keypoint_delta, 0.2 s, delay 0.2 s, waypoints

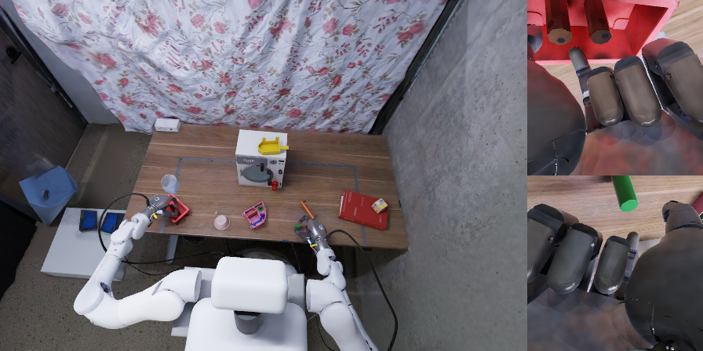R 197 1293 484, -45 86 25, -50 -1 -86, 36, tips -64 -139 233, -65 -187 232, -25 -141 141, -5 -144 132, 11 -151 128. L -422 1319 581, 19 98 4, -21 0 98, 29, tips -70 144 216, -71 185 220, -35 149 125, -21 153 116, -2 162 108. Camera 1383, 2 86 52, 100 -2 0

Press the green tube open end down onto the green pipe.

R506548533488503484506503485 L598463520530497483520489473t500500500i500500500
